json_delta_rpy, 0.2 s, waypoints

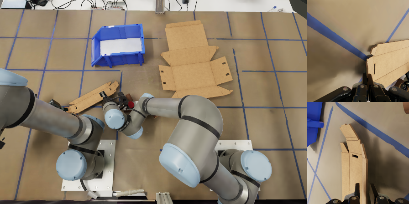R 354 312 39, 58 36 -73, -62 -38 -69, 18. L 282 530 37, 18 -72 -67, 56 -48 67, 3. Camera 28 52 959, 31 -1 -95, 0 -100 1

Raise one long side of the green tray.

{"right": {"position": {"x": 2.7, "y": 0.6, "z": -1.8}, "grip": 0.00}, "left": {"position": {"x": -0.1, "y": 0.1, "z": -0.3}, "grip": 0.00}}
